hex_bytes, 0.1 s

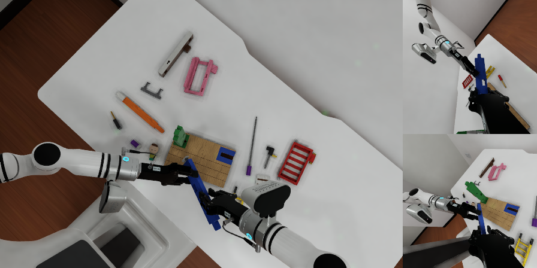R 16 683 -67, -60 74 31, 80 56 22, 25. L -30 707 -24, 90 42 -13, -44 78 -44, 38. Camera 843, 0 99 13, 100 0 0

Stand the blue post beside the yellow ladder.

8027FD817800800800971803800803800800800FFF
